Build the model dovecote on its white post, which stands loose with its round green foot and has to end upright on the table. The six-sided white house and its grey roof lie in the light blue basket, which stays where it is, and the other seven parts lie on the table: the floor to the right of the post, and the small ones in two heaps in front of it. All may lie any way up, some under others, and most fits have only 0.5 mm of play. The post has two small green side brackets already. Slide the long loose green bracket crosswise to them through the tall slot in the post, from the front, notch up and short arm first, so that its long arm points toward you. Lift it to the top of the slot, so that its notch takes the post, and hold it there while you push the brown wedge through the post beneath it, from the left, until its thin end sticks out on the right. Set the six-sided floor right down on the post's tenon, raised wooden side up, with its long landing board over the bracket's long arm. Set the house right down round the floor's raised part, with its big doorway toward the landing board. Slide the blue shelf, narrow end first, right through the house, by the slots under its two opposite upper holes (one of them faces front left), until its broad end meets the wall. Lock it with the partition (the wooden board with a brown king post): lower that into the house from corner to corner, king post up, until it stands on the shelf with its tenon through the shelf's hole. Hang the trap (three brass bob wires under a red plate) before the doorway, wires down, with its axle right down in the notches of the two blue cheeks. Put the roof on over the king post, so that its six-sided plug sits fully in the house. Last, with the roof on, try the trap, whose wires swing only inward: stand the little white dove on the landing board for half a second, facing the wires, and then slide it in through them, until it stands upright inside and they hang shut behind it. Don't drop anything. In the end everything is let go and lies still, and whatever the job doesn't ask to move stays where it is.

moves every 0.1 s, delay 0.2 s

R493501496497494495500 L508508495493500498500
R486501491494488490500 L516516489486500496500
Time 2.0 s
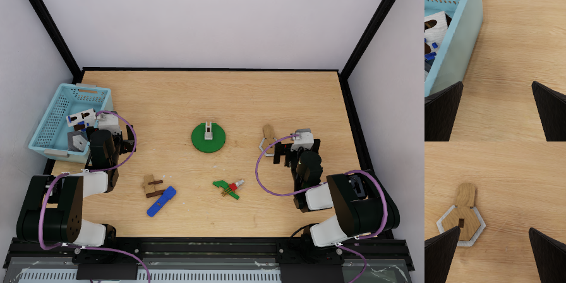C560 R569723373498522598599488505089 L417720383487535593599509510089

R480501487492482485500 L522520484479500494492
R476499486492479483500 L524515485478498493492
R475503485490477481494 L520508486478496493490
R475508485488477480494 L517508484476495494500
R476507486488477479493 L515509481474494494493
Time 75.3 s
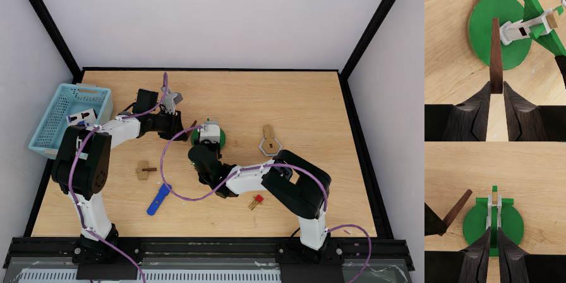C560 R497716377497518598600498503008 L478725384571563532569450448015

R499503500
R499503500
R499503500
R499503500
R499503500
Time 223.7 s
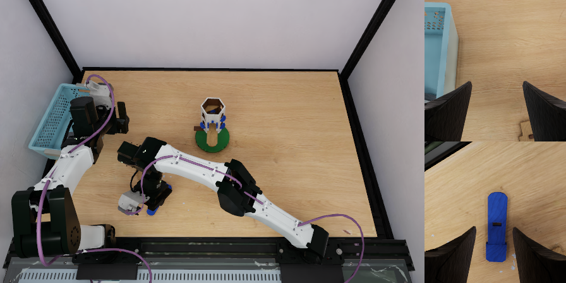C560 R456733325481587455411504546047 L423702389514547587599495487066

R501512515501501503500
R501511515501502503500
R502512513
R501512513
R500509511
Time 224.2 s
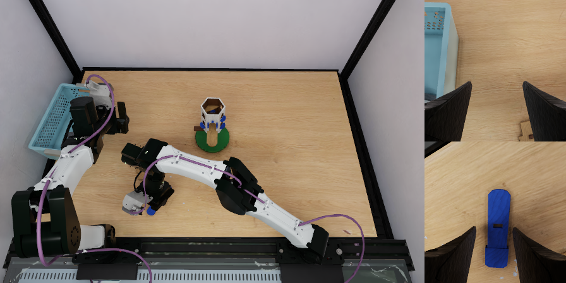C560 R457738327481587455411504545047 L423702389514547587599495487066

R501508510
R501507509
R502506508
R502505508
R502505508
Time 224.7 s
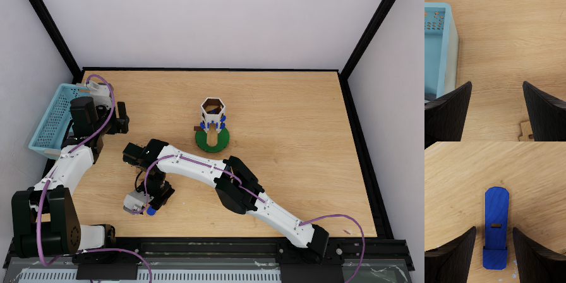C560 R457739327480587455411503546047 L423702389513547587599495487066

R502504507
R501502505
R500502502
hold
R500502498
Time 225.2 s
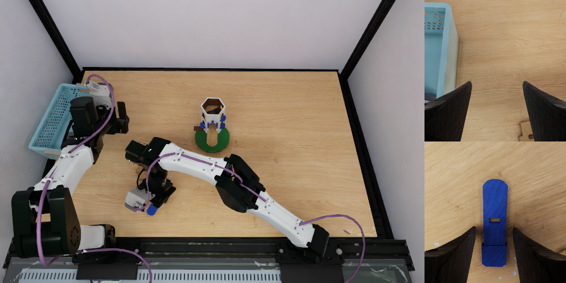C560 R457740330479587456412502547047 L423702389513547587599495487066

R500501498
R500501498
R500501498
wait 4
R500501499499499499460
R500501499499499499460
R500501499499499499466
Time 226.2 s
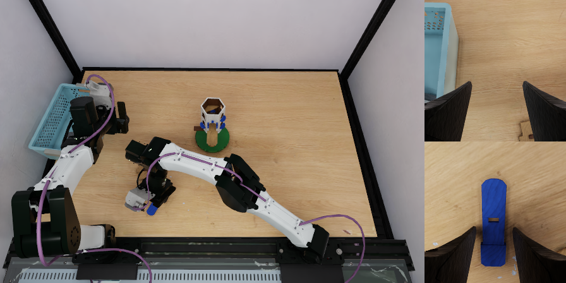C560 R457740330478587456412502547041 L423702389513547587599495487066

R502506498499500498474
R505510497498500497474
R504510497498500497474
R501500491
R497488485
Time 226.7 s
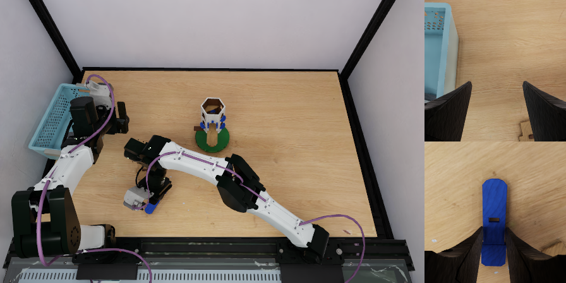C560 R456738330477587456412500547028 L423702389513547587599495487066

R492473482
R489463480
R493472483
R500486487
R505498493498502496490
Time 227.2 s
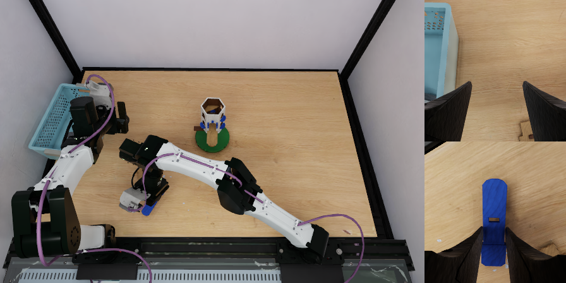C560 R454732327477587456411499545028 L423702389513547587599495487066

R504501496498502497490
R502501498499502498490
hold
R499497500
R499497500
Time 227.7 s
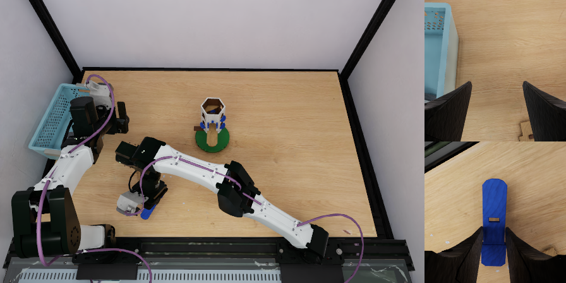C560 R454731324480587455410503545028 L423702389513547587599495487066

R499497500
R499497500
R499497500
R498497500
R499497500
